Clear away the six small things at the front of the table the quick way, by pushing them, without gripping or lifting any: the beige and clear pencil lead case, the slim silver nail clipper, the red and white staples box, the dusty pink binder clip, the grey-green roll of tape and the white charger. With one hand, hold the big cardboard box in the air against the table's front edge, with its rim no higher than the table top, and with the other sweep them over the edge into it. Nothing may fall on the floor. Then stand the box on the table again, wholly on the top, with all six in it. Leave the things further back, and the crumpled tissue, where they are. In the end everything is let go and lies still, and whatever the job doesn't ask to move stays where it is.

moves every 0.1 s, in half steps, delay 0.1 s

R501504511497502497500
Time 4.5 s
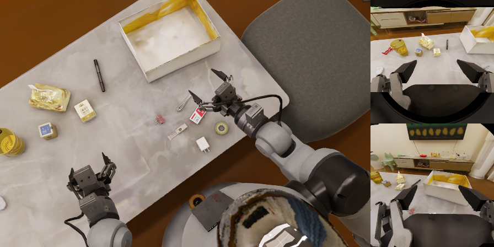C576 R508759353432524570571498570099e623740237 L424764291462555574588498547098e444731147

R503508521494502495500
R505514551488504490493e496526559
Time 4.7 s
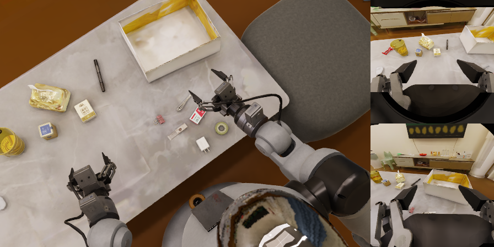C576 R508760355433527569572498570099e622742240 L424764291462555574588498547098e444731147

R508522572481508485493e487538588
R508518584483508483490
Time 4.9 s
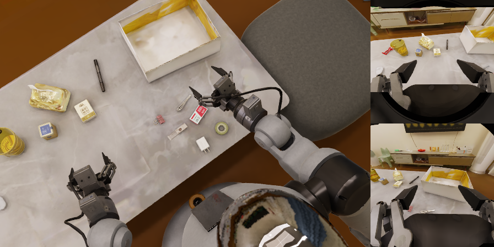C576 R509764361437536569573500568094e621745247 L424764291462555574588498547098e444731147

R508518582484508484493
R510516570486508486493
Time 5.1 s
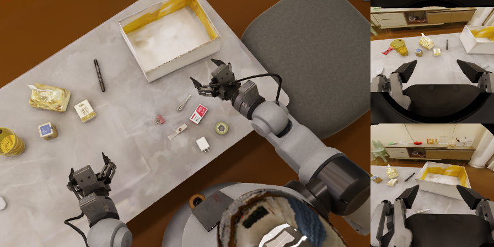C576 R509766369441544567575499566089e618749255 L424764291462555574588498547098e444731147

R507514558488506490500e538480627
R503516549488504490495
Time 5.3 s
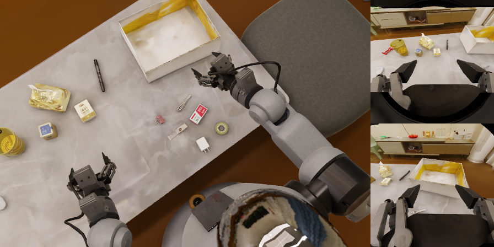C576 R510767375444549567577501564085e620748267 L424764291462555574588498547098e444731147

R507520548489502485500
R505520551486504486493e535436643
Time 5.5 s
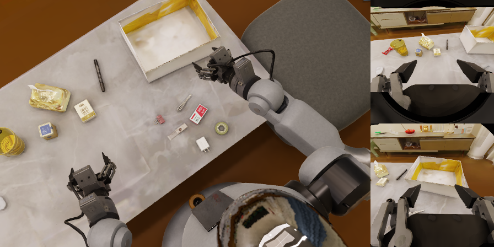C576 R511769379447555565578501563083e625743281 L424764291462555574588498547098e444731147

R507522560487506484495
R508524569486506483492
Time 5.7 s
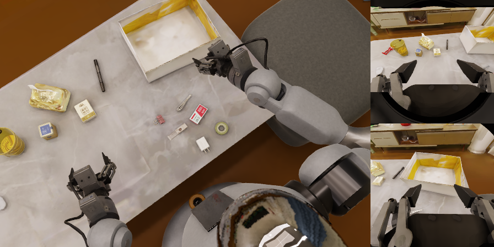C576 R511771385451561563579500561079e627737294 L424764291462555574588498547098e444731147

R508530572481506482494e495416636
R513524578482508480492e487410629
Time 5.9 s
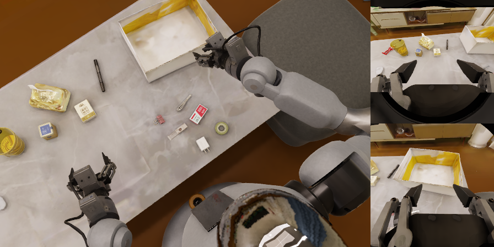C576 R512774391456568559580501559074e627729307 L424764291462555574588498547098e444731147

R515524577484508482494
R512524567486506483493
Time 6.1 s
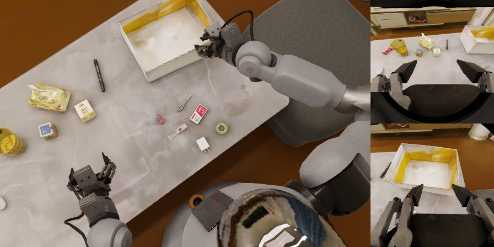C576 R513776398462574555582500557070e624722318 L424764291462555574588498547098e444731147

R513524563484506484495e467426581
R513520560486506486494e467426574
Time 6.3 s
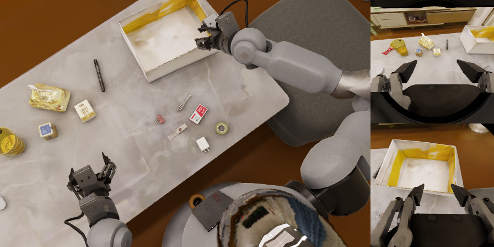C576 R513779403466579551583500556066e621715327 L424764291462555574588498547098e444731147

R516518560489506485500
R514518553490506487494
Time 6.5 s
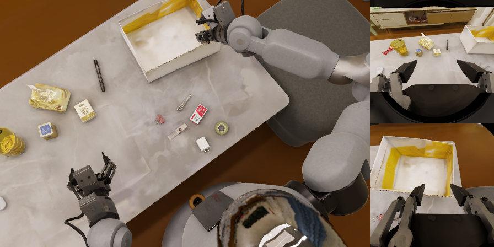C576 R514780409471583548584498554063e617708333 L424764291462555574588498547098e444731147

R512518551489506488500
R510518547489504488494e454432550
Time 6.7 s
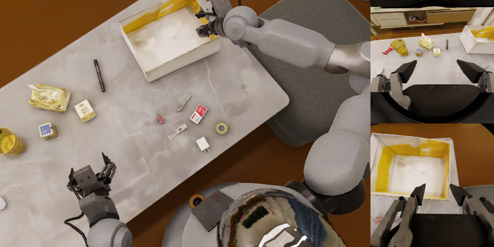C576 R515782413474586545585498553060e613703338 L424764291462555574588498547098e444731147

R512516549489504488500
R513516550490506487495
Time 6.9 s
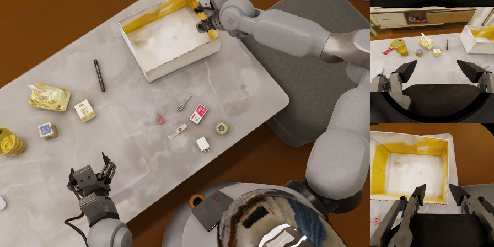C576 R515784417478588541585497552057e608696343 L424764291462555574588498547098e444731147

R512516551490506487500
R512514546490504490500
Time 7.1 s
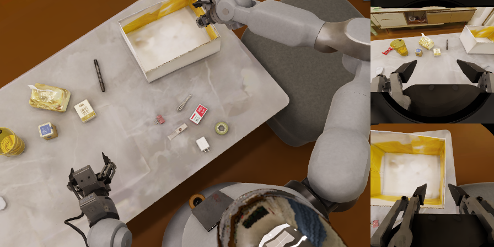C576 R515786421482591537586496551054e602690347 L424764291462555574588498547098e444731147

R516510544493504489500
R517506532496504492500
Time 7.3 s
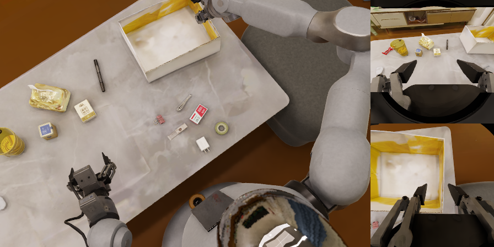C576 R516787425485593535587496550054e597685349 L424764291462555574588498547098e444731147

R511504522
R507502511
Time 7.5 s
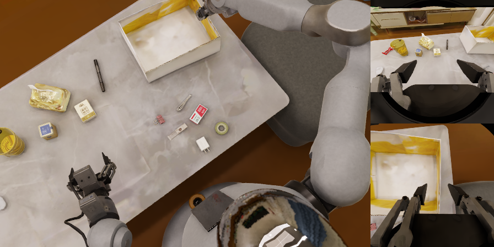C576 R517787427486593535587494549054e594683350 L424764291462555574588498547098e444731147

Re489486504
Re489486504
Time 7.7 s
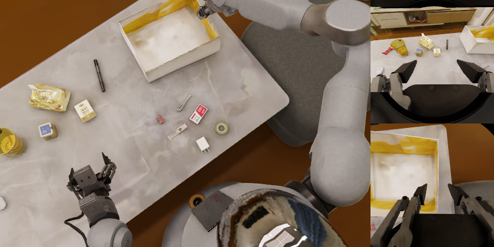C576 R517787427487593534587494549054e593681351 L424764291462555574588498547098e444731147

hold
hold
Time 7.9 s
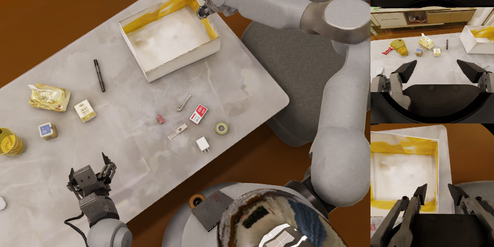C576 R517787427487593535587494549054e593681351 L424764291462555574588498547098e444731147

hold
hold
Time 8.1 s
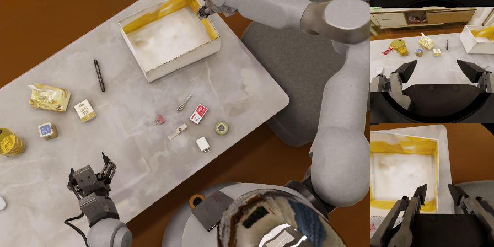C576 R517787427487593535587494549054e593681351 L424764291462555574588498547098e444731147

R496516505
R495532506
R497556513498500499475
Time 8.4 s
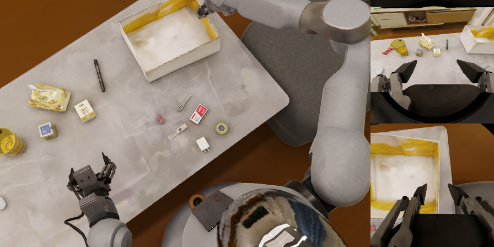C576 R516789428486593535587495549054e591682351 L424764291462555574588498547098e444731147

R499570520500502497475e444518508
R501562521500502497470e445512507
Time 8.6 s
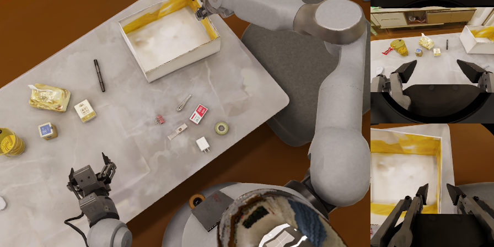C576 R514796430486593534587495549034e586683352 L424764291462555574588498547098e444731147

R506548518500500497483
R509526515501502498474
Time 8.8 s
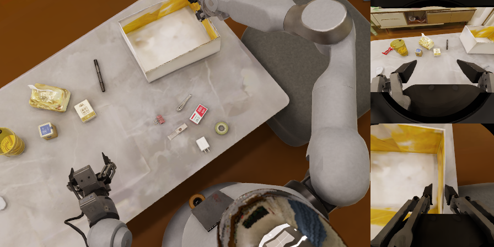C576 R514800432486593534587495549020e582685353 L424764291462555574588498547098e444731147

R510516503500502497481
R504506498500500497490e485486503
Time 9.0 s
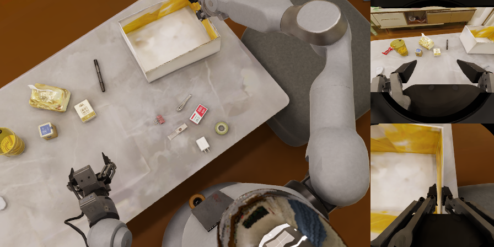C576 R515802433487593535587494549005e581685353 L424764291462555574588498547098e444731147

R503506497e485482503
R504506498
